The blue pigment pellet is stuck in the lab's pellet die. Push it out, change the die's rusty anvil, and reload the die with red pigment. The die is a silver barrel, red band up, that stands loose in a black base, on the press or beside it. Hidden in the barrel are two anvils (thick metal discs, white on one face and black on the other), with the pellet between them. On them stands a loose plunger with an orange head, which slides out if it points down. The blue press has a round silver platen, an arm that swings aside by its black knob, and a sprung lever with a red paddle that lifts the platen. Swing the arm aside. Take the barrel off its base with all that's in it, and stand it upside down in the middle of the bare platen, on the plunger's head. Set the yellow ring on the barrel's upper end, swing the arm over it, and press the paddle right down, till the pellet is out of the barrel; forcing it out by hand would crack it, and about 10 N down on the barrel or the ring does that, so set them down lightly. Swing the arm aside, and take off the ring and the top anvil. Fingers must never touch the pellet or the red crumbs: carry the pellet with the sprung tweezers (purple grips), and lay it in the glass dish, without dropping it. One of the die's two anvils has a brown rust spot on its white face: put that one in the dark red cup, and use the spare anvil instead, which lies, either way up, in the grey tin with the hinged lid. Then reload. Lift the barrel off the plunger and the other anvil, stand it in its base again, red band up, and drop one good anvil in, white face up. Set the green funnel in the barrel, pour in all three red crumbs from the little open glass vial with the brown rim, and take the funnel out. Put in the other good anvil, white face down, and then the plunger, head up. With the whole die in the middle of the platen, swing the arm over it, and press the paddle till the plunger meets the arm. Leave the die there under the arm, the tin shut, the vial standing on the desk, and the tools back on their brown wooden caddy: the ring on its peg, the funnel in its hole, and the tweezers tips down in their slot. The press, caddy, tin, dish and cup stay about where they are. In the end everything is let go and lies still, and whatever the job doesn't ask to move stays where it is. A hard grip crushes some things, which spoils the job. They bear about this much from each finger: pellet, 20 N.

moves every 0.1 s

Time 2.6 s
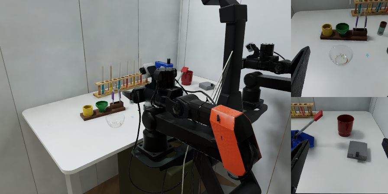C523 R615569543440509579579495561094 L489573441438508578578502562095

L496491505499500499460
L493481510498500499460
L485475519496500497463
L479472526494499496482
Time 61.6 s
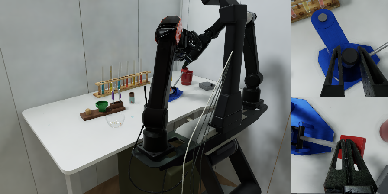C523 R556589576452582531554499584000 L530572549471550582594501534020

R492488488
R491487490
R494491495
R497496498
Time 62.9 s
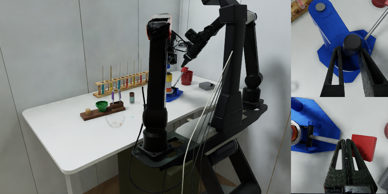C523 R554586573452582531554499584000 L525574543506551586600498494020

L446490501502511502500
L447493508502511502500
L451497511501509502500
L461496510502503501500
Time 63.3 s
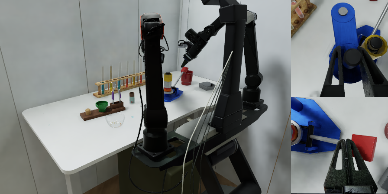C523 R554586573452582531554499584000 L514573544524551583596499472020

L468498511501502501500
L474498511500505502500
L474498511500503502500
L475499510501501502500
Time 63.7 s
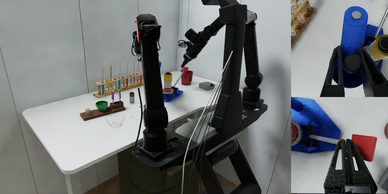C523 R554586573452582531554499584000 L508573548533550580592499462020

L479499507501501502500
L481499506501501501500
L481499506500501501500
L481499507500500502500
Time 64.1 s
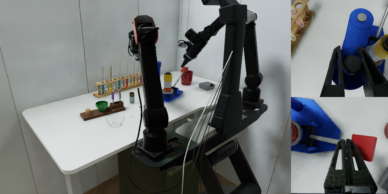C523 R554586573452582531554499584000 L507573550539550578590499456020

L481499507501500502500
L484498505
L485499503
L487498501
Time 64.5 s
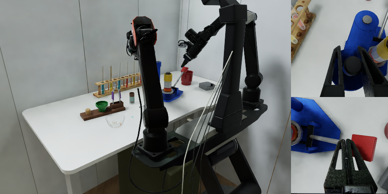C523 R554586573452582531554499584000 L505573552541550577588499453020

L487498500
L487497500
L487497500
L489497500
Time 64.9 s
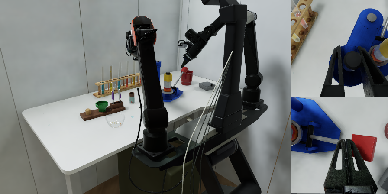C523 R554586573452582531554499584000 L503573552539550577589499455020

L493497500
L497498500
hold
hold
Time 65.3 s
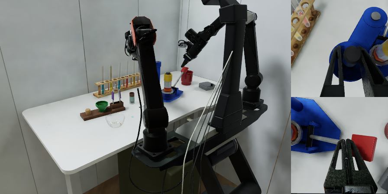C523 R554586573452582531554499584000 L502573552538550577590500456020

hold
hold
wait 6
L500501500500501500524
L500501500500501500524
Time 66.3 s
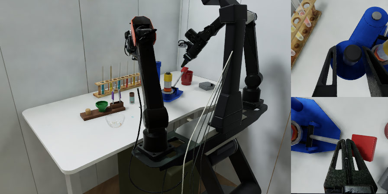C523 R554586573452582531554499584000 L502573552538550578590501456036

L500501500500501500513
hold
hold
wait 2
L497493492
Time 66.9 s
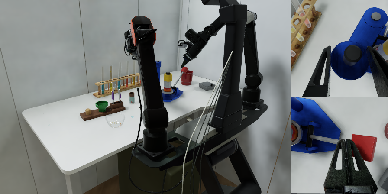C523 R554586573452582531554499584000 L502573552539550577589501455043

L494487485499500499500
L497481477497497500500
L502479472495495502500
L517486473491494503522
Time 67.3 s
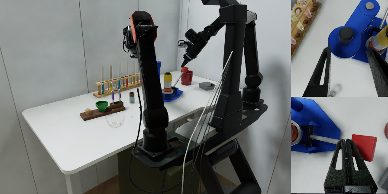C523 R554586573452582531554499584000 L500569545535554576591499458043

L531492478489493504522
L531497486492496503511
L533504494493498502500
L534513498490495503500
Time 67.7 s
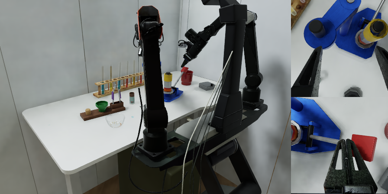C523 R554586573452582531554499584000 L508568539525565572595499468064

L537517500489495503500
L539520506491497503500
L533523508492497502500
L528524508492498502500
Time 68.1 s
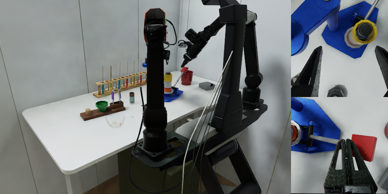C523 R554586573452582531554499584000 L521575541516575564597499477064

L523521507493498502500
L516515505495499501500
L513513504496499501500
L510511504497498501500
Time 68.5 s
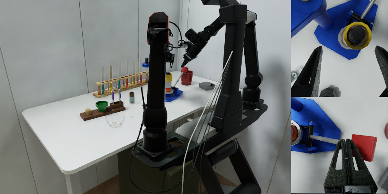C523 R554586573452582531554499584000 L526579543512579560598499480064

L510511504
L509510502497499501500
L507509502497499501500
L508507503
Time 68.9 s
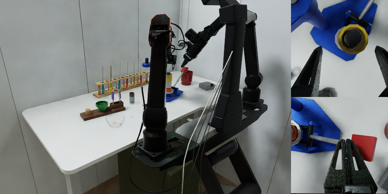C523 R554586573452582531554499584000 L528582544511581558598500481064

L507508503498499501500
L506508502
L505506501
L503504500
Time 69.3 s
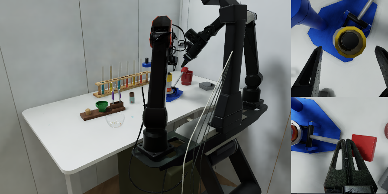C523 R554586573452582531554499584000 L530584545510582557598500482064

L502501500
hold
hold
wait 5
L501506501
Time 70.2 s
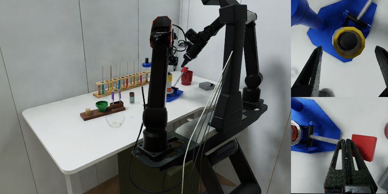C523 R554586573452582531554499584000 L530584545510582557598500482064

L503511502499501500500
L503515503
L503517503
L503516502
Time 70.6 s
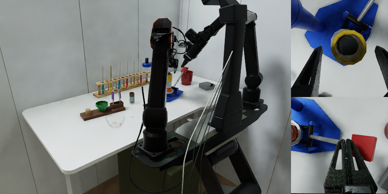C523 R554586573452582531554499584000 L531588546510582557598500482064

L502511501
L500509501
L499508502
L498509502
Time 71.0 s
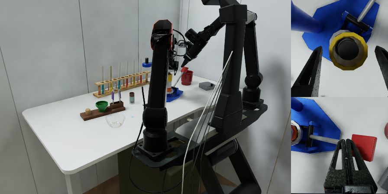C523 R554586573452582531554499584000 L531590547510582556598500482064

L498509501
L499508501
L499507501
L499505501
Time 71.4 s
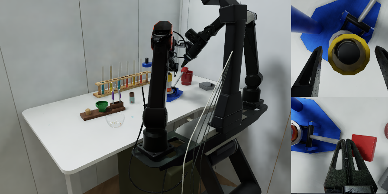C523 R554586573452582531554499584000 L532593547510582556598500482064

L499503500
L499502500500500500494
L499501500501500500494
L499501500500500500489
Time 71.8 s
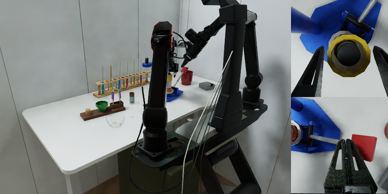C523 R554586573452582531554499584000 L532594547510582556598500482058

L499501499500501500489
L499500500500500500489
L499500500500500500489
L500500501500500500489
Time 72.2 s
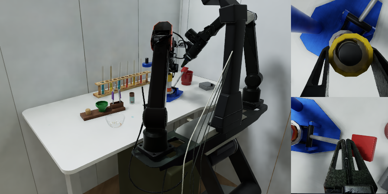C523 R554586573452582531554499584000 L532594547510582556598501481046

L500500501500500500489
L500500500500500500494
L500500500500500500494
L500500500500500500494
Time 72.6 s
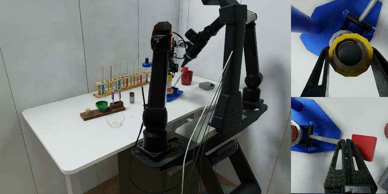C523 R554586573452582531554499584000 L532594547510582556598501481046

L500500500500500500504
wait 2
L500496500
L500492501501500499500
L501490501
L503488501
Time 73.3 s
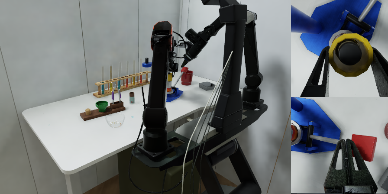C523 R554586573452582531554499584000 L531593547510582556598500481046

L503486501
L501486502
L500483502
L500479502
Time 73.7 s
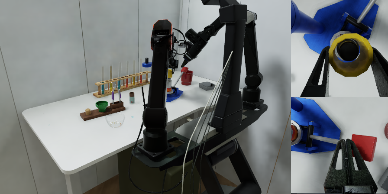C523 R554586573452582531554499584000 L531589547510582556598500481046

L498475502
L495473501500499500500
R492499491500498500538 L486474494
R485497482500496500538 L479475489
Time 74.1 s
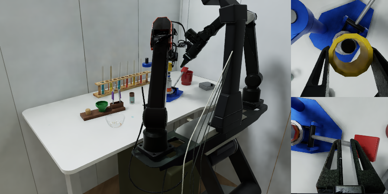C523 R553586572452582531553499585010 L530579547511582556598500481046

R486497484499496500527 L480483489
R484496482499495500508 L476486487501498500500
R480495477500494499500 L472490483500498500500
R476495471500493499500 L466490480
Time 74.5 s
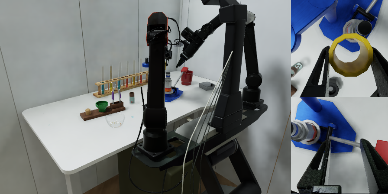C523 R545583563450582527547499588037 L520576541510583554598499482046

R476495470500493500500 L463489481501497501500
R477495471500493500500 L463490480501497501500
R477495471500493500500 L464492479501497500500
R485497482500495500500 L476493487501497500500
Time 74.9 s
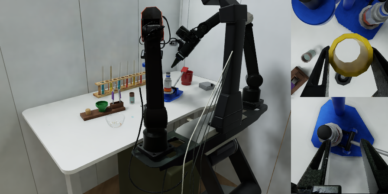C523 R537580552447582523538499592037 L507574534508584554599500485046

R489499486500496500500 L476495487
R489499487500497499500 L472497484501499500500
R487498483500496499500 L465499479500497500500
R491499489 L474496487501497501500
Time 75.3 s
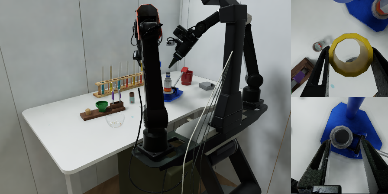C523 R533579547446582520534499594037 L498574528508584554599500487046

R497501496 L476496487501497501500
R499502500 L473499485
R500503501 L465501480
R500503501 L475499487501497500500
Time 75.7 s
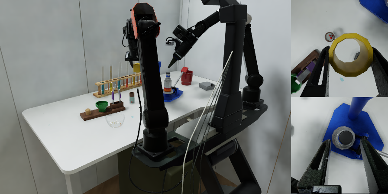C523 R532579546446582520533499594037 L490574523508584554599500486046

R500503501 L475499487501496500500
R500502500 L473500484
L465502479500497501500
L462503479500496501500
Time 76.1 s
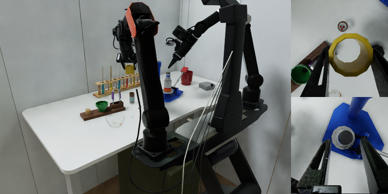C523 R532579546446582520534499594037 L478575516506584554599500489046

L463504479500496500500
L464506479500496500500
L464508479500496500500
L465510479500497500500
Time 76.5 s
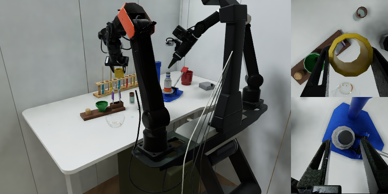C523 R532579546446582520534499594037 L466577509505583555600500491046

L465512479500497500500
L477509486500497500500
L477512486499497500500
L475514485500498500500
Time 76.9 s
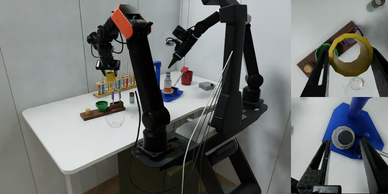C523 R532579546446582520534499594037 L456580503503583556600501493046

L469518481500497500500
L468522479499497500500
L469524480499496500500
L471525481500496499500
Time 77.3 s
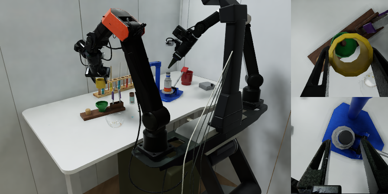C523 R532579546446582520534499594037 L445587496501583556600502496046

L473528481500497499500
L474530481499497499500
L477529483499497499500
L485521489
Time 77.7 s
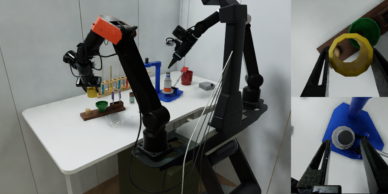C523 R532579546446582520534499594037 L436597490500583556600501499046

L489519492
L491518493
L492517493500499499500
L493516493
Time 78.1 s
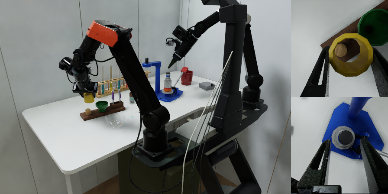C523 R532579546446582520534499594037 L433601488499582557600501499046

L495513495
L496510496
L497507498
L498507498501499500500
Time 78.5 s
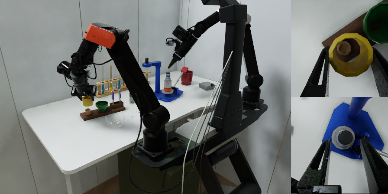C523 R532579546446582520534499594037 L431605487499582557600501500046

L498508498
L499509497
L499508498
L499505499
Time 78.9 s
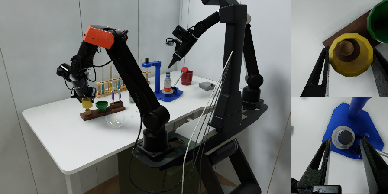C523 R532579546446582520534499594037 L431608487499582557600501500046

L500503499
L500501500
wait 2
L501503501
L501506502500501500500
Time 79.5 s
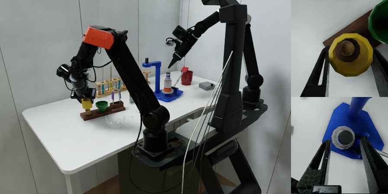C523 R532579546446582520534499594037 L430608487499582557600501500046

L502511501
L502514500499500500500
L502511499
L501510499
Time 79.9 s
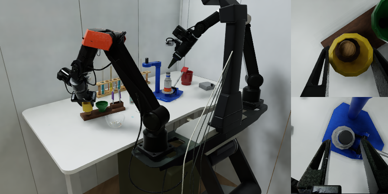C523 R532579546446582520534499594037 L431612486499582557600501501046

L501509500
L501510500
L502510500
L501509500
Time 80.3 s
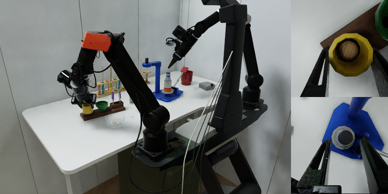C523 R532579546446582520534499594037 L430615486499582557600501500046

L501509500
L501508500
L501505500
L501503500
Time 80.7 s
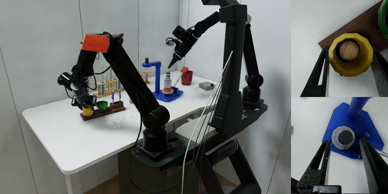C523 R532579546446582520534499594037 L430617486499582557600501500046

hold
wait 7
R500505501
R499510503
R498513503
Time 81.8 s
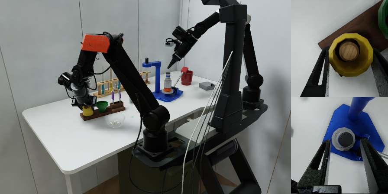C523 R531581546446582520534499594037 L431617486499582557600501500046

R498515502
R498512501
R499508501
R499507501
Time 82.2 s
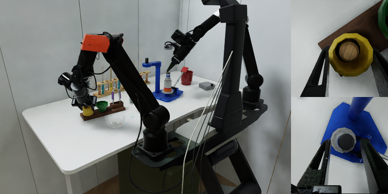C523 R531584547446582520534499594037 L431617486499582557600501500046

R498507502
R499508501
R499508501
R500506501
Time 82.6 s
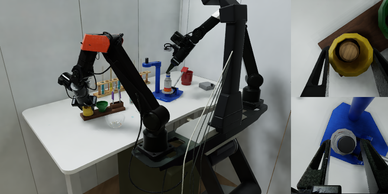C523 R530587547446582520534499594037 L431617486499582557600501500046

R500504501
hold
R500501500499500500494
R500501500499500500494
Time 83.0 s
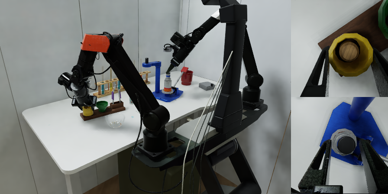C523 R530587547446582520534499594035 L431617486499582557600501500046

R500501501500500500489
R500500501500500500489
R500500500500500500489
R500500500500500500489
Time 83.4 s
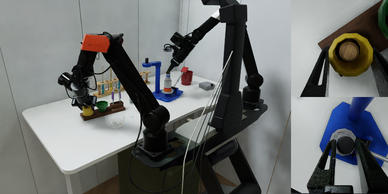C523 R530588547446582520534499594023 L431617486499582557600501500046

R500500500500500500489
R500500500500500500494
R500500500500500500494
R500500500500500500494
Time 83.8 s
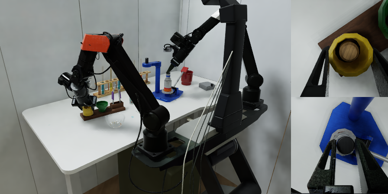C523 R530588547446582520534499594023 L431617486499582557600501500046

R500500500500500500504
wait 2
R499494499 L501500500500500500520
R499489498500500501500 L500500500500500500520
R503481501 L500500501500500500513
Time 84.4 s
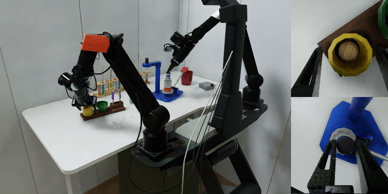C523 R531587547448583520534499594023 L431617486499582557600501500064

R508476504
R519477509500502502500 L499491499
R530485512500503502500 L498482496
R526492509 L497482497
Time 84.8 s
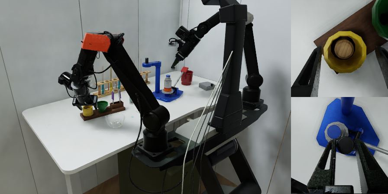C523 R538580550447582520536500593023 L432615486501583556600499500065

R527500508500502500500 L499479500503498503500
R530504510500502501500 L504478499503496503500
R534506511500503500500 L508478499503496502500
R534505511501504501500 L512481502505494503494
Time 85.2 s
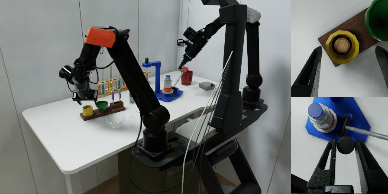C523 R549582554447582522539500592023 L433608485495581559600501506064

R534507511501503501500 L516485505506492503494
R533508510500503500500 L520488505506493503500
R534508510500504500500 L522489507506493504500
R535508510501504501500 L524491508507493503500
